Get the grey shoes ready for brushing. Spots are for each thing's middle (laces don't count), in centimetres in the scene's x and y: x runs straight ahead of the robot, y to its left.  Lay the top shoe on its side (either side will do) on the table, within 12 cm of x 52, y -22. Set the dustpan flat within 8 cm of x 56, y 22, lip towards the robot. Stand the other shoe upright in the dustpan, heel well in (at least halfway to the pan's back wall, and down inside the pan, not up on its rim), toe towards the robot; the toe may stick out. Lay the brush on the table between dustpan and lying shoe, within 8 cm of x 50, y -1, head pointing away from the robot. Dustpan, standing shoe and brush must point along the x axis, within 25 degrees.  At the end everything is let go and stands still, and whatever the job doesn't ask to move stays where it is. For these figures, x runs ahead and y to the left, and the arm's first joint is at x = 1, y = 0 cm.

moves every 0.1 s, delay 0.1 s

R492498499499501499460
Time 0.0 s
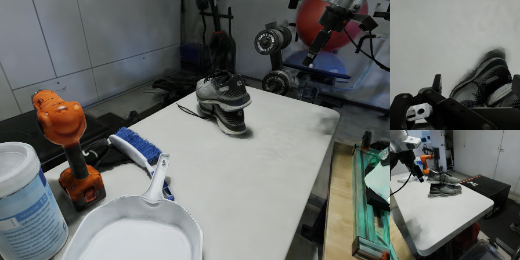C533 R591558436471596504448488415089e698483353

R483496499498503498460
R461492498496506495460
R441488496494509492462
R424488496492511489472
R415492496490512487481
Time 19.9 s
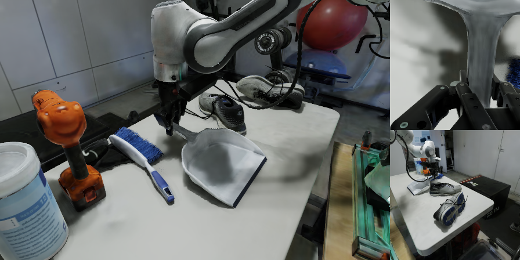C533 R486602400501600501448501415030e599495395

R502506501500495500490
R502501502500496500490
R503500502500496500522
R503500502500496500522
R503500502500496500522
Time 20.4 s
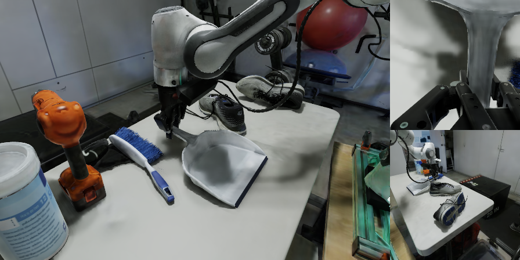C533 R486604400500600501449501414034e598496395

R503500502500496500515
R502499501500497500506
R501498501
R501498500
R501498500
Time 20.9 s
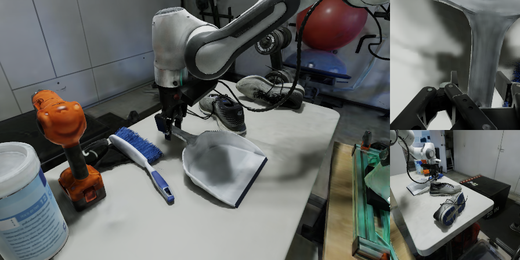C533 R487605401501600501452501412052e598496395

hold
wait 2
R501492500
R501485500
R503469502500493500500
R506455503500486499500
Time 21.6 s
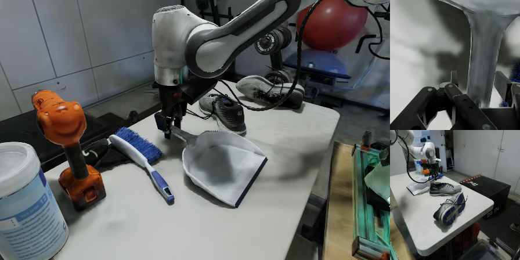C533 R486603401500600501453501412052e600495395

R513447507500470499500
R517444510500457498500
R525451514500446498500
R531460517500440498500
R539473521500437498486
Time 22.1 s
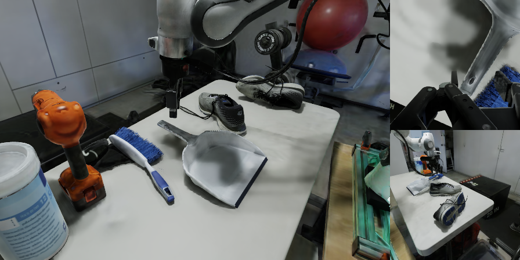C533 R489585405497600503499503400052e607488396

R545482524500436498486
R549487526500436498489
R547490526500438499500
R534492518499455501500
R533493517499454502500
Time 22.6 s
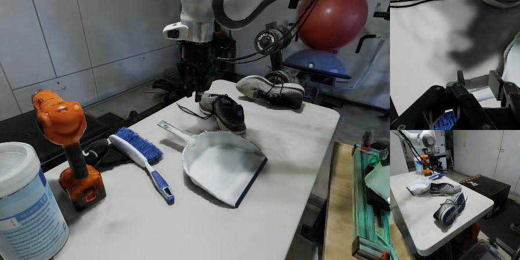C533 R503579416498600502573503431038e618480397

R532494517499451502500
R525494513499460502500
R528496518499456502500
R529498519499452503500
R523498514499461503500
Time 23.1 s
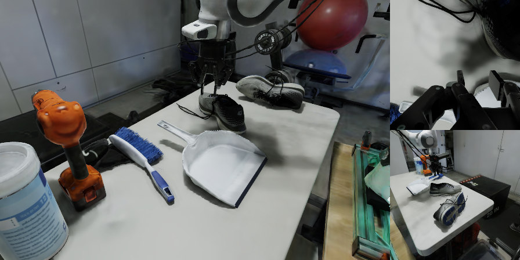C533 R515579424498600501599502483038e626476394

R525498517499458503500
R527498519499453503500
R523498516499457503500
R518497513499466503500
R508495505498479503500
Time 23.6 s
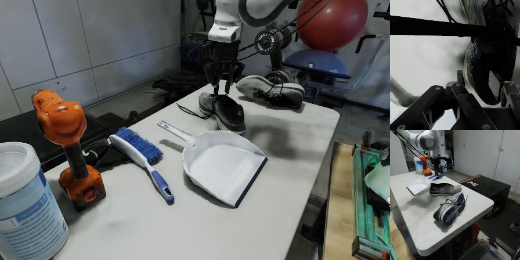C533 R527581432499600499592502539038e632473392

R500493499498489504500
R495492497498495504500
R494492497498499503500
R494492497498500503500
R493492497498500503500
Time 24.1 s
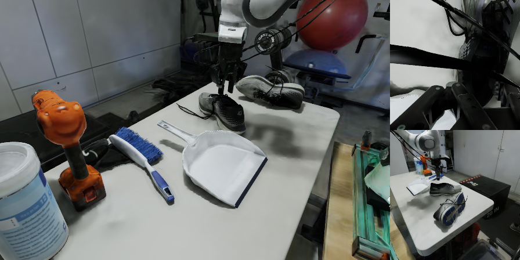C533 R529582434498600499586502552038e633473391

R494493498499500503500
R496495500
R497497500
hold
hold
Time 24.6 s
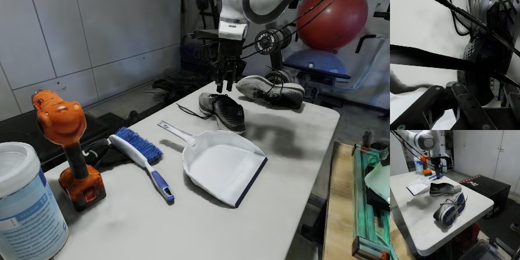C533 R528580433495600498585505552038e634472390

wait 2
R499506500
R499511500
R498524498499501500500
R497536496
R496542496
R496543496
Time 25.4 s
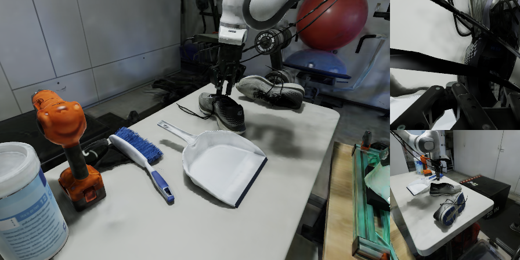C533 R528585432494600497585506552038e633473391

R496538497
R496533498501502498500
R496529499502503498500
R496527499502503499500
R496522499
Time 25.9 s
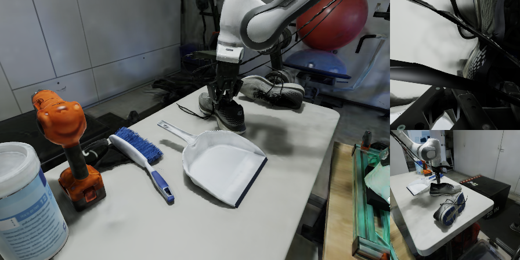C533 R527596432495600496585507552038e629475397

R497518499
R498512499502501499462
R498508499502501498462
R498506499502501498465
R498505499502502498474
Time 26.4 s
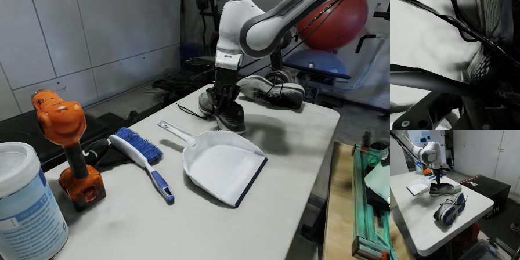C533 R527600432494600496585507551022e628477399

R498505498502502499481
R498505498502502499481
R499498499501501499481
R500491499
R500474498500504499490
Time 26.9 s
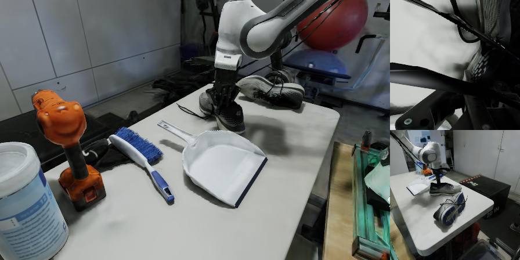C533 R526600432495600497586506551019e628476399

R500456497500507499490
R501443491500519498490
R503434486501531498490
R506438476502543498490
R508446468502551498490
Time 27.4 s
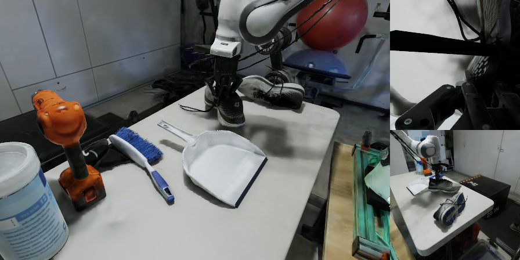C533 R525589430495600498595506532019e630474394

R511460460501556498490
R514471456501559498490
R517480453501560497490
R518484452501560497490
R518486451501560497490
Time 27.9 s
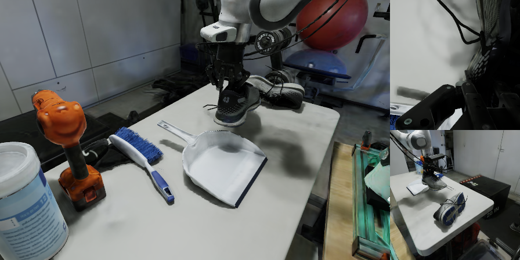C533 R526579416497600502592504462019e636471383

R518487452502560498490
R519490452502560498490
R519492453502560497490
R520494453501560497490
R519495454501560497490
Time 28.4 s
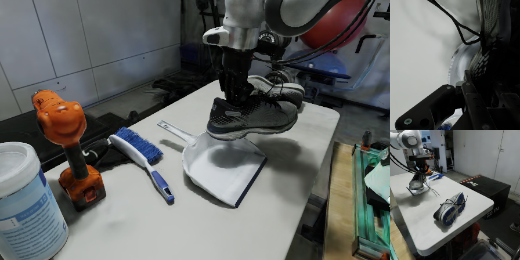C533 R530579397501600504540503408019e639470376

R517502459502560497490
R516508463502559497490
R513519473501549498490
R510529481501540498490
R504535490500526499490
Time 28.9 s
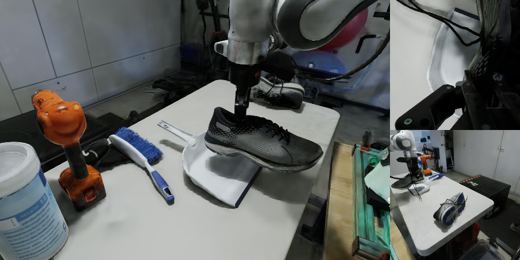C533 R534584383506600503470504405019e639470373

R499538496500515500490
R496534500500507500490
R494528501500503500490
R493518500
R493510500
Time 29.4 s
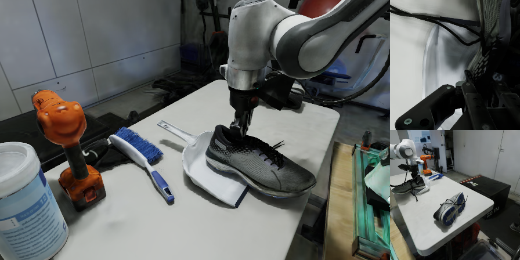C533 R536598382508600501455505411019e634471378

R493502501
R494500501
R496500500
R496500500
R496500500
R496500500
R496500500
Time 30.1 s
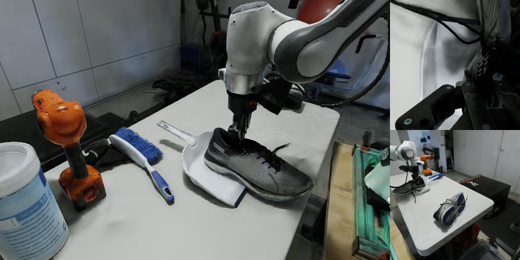C533 R535599382508600502454505411019e632472380

R496500500
R497499500
R497499500
R498499500
hold
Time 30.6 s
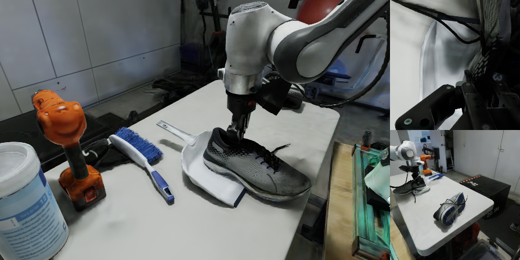C533 R534599382507600502454505411019e632472381

hold
hold
hold
hold
hold
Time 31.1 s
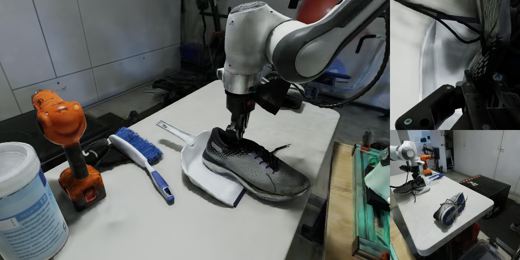C533 R534599382507600502454505411019e632472381

R501499500500500500516
R501499500500500500516
R501495499500500500516
R501490500500500500508
R502479500
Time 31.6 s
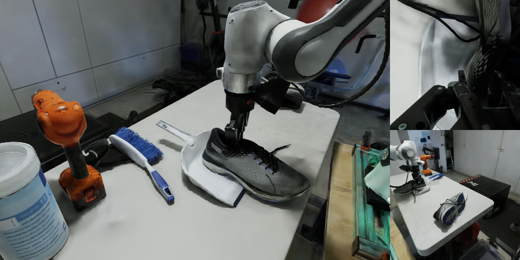C533 R533599382506600502454504411035e632472381

R503468500
R500453498499503500500
R496443497499504501500
R477447493498508503510
R460455490497510505510
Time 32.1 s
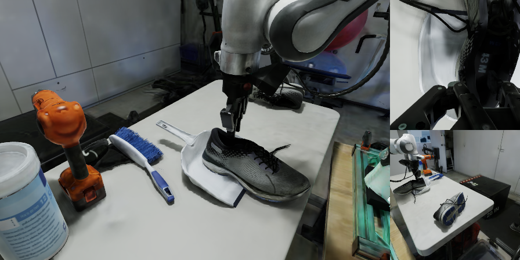C533 R528586381504600500450502414036e634471378

R440477484495513505509
R426497479494515505500
R417519476493516504500
R410535475492516504500
R409543477491516504500
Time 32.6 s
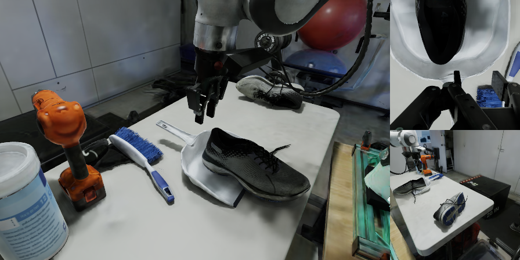C533 R506576376494600498436495423045e625475385

R409546478492515504500
R426540482494512504500
R441531485496509503500
R464519491499506502500
R480509495500504501500
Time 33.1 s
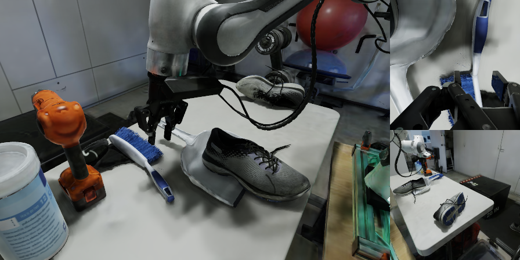C533 R479589370487599490426484435045e602491395

R491504498
R497503499
R501504499
R502506498503500499500
R503506498
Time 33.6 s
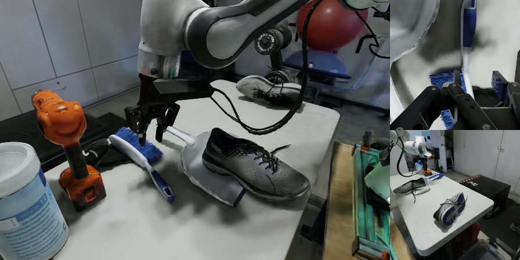C533 R475589369486598489424482437045e599495395

R502504499
R502501501
R501500502
R501499503
R501499502
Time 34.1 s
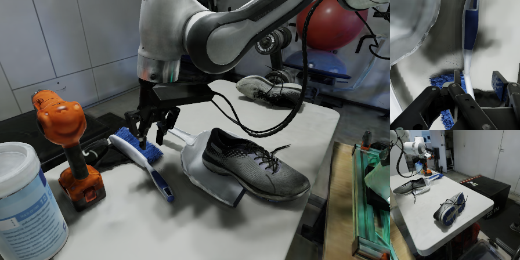C533 R475591369487599491424484437045e598495393

R501498501
R502498500
R502499500
R502499500
R502499500
R502499500
R502500500
R502500500
R502501500
R502501500
R502501500
R502501500
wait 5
R500505499
R500511499501500499500
R498525497502500497500
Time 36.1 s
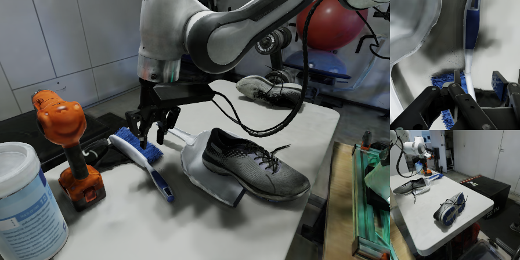C533 R476591369487599492424485436045e598495393

R495538495503501496500
R492545492503501496500
R489548490503501497500
R486542492
R483535494
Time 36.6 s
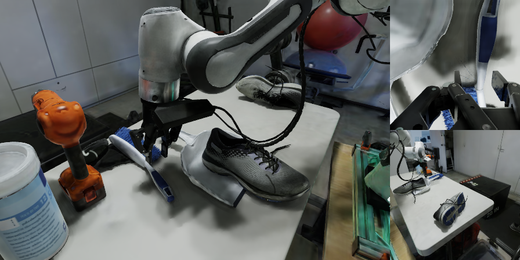C533 R478603368493600496424492435045e595498392

R482526495
R482519496499502503500
R483513496499502503460
R484513495499502502460
R486513496499502502460
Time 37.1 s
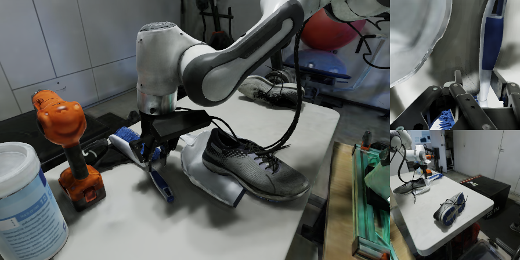C533 R477608367493600496424492435038e593502391

R488515497499502501467
R490516498499502501477
R490516497500502501487
R493510497
R494503495
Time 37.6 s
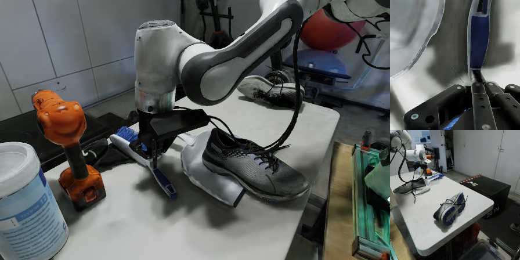C533 R476607367492600496424491436000e593502391

R496483495
R498463495
R503439501500499499500
R510421505500497498500
R521418520499495498500
R530424534499494498500
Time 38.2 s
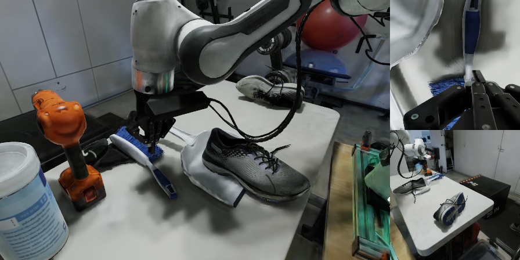C533 R475593369492600498424492436000e596497390

R542445551499493498500
R553464560499492497500
R562483564499492497500
R568493564500492497500
R571500560500492498500
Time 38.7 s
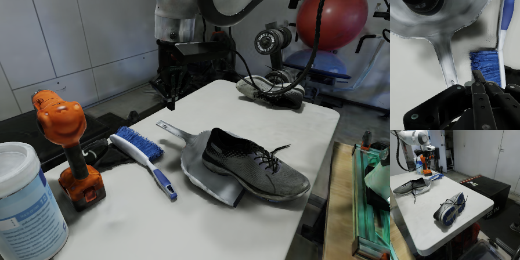C533 R489575392495600498428495431000e611484392

R572502557500492499500
R575509548501492500500
R578515542501492501500
R582521534501492501500
R584524530502492502500
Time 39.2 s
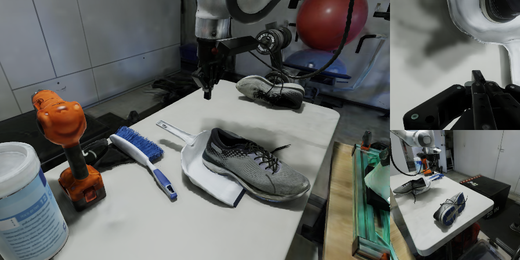C533 R515579415500600497433498426000e626475391

R584526528502492502500
R583527527502492502500
R576534525503492502500
R569542522503492503500
R553547516502492503500
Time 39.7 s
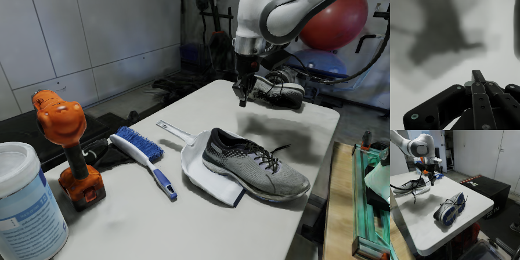C533 R546592428503600498439500421000e639470383

R539549511502493503500
R520539505501494503500
R506531503501495503500
R496520503501495502500
R491513504501496502500
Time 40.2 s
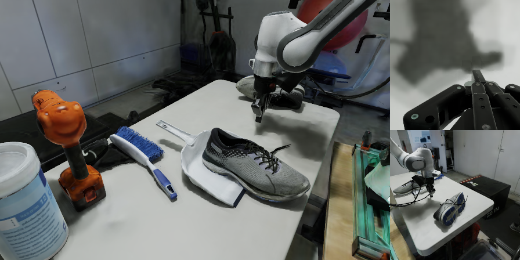C533 R562608431503600499442500419000e640470384

R490507504501497502500
R490503504501497502500
R490500504502497502540
R490499505502497503540
R490499504502498503537
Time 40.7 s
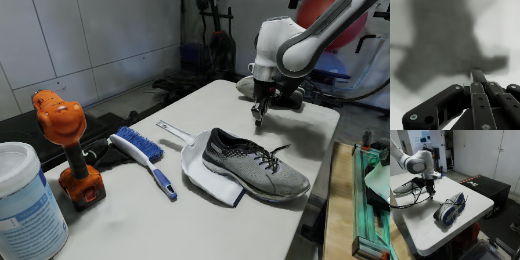C533 R562611431503600499443500418007e639470386

R490499504501498502528
R493500503501498501519
R494500502500498501509
R495500501
R496500500
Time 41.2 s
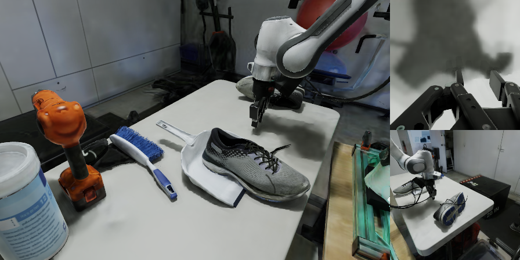C533 R560610432501600500444501417040e638470386

R497500500
hold
hold
hold
hold
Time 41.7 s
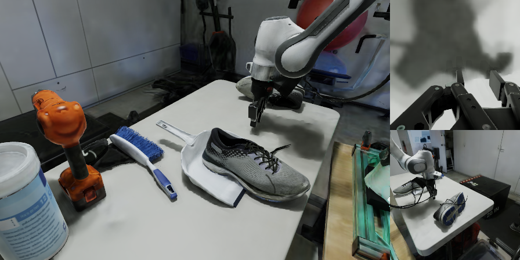C533 R559610432501600500445500417040e638471387

hold
R497490499500501500505
R494481499500502500505
R480463496499503500500
R469448492499505500500
R449444484499506500500
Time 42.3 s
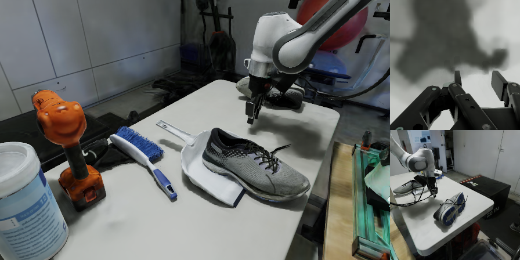C533 R555606433499600500444500417045e638471386

R435446477499508500500
R425454470498509500500
R421463468498509500500
R422477462498509499500
R424488457498509498500
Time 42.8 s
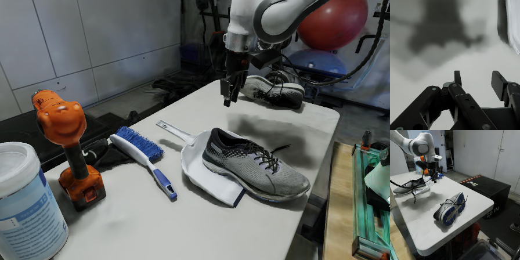C533 R530586424495600500439497420045e635472385

R427497447498509497500
R429502441498509497500
R431505437498509498500
R432505436499509498500
R436510435499509498500
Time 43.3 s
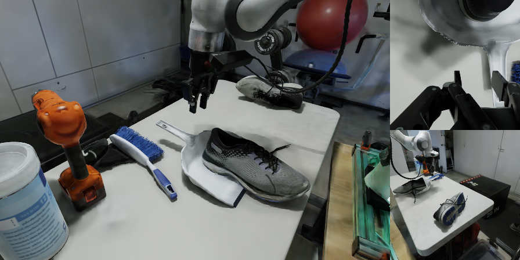C533 R503583402493600497434493425045e620478391

R439514434500509498500
R446522434500509497500
R452528434501509497500
R463527449501509497500
R472523463502507497500
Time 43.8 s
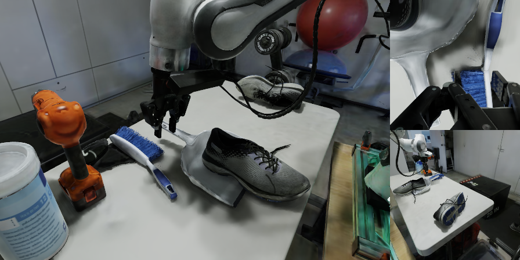C533 R482588375492600495429490430045e603489390

R484515483503506497500
R492507497503505498500
R498503504504504498500
R502501505504504498500
R504501503504503497500
